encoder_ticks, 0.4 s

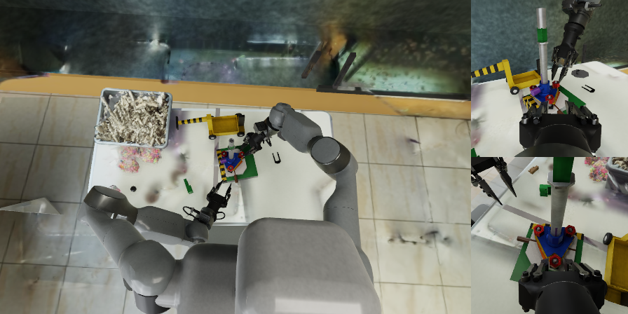R joints 14 82 -104 37 54 20 -57, 520 17 101, -24 45 -86, 87 49 1, 32. L joints 14 -44 95 -107 -52 -28 -62, 360 83 145, 84 -33 -43, -37 -93 0, 37. Camera 70 47 1388, 32 0 -95, 5 -100 1
2207,2982,868,2474,2665,2275,1395,32,2208,1546,3130,830,1454,1732,1340,37

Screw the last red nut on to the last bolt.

2246,2893,880,2667,2718,2096,1564,32,2208,1546,3130,830,1454,1732,1340,37
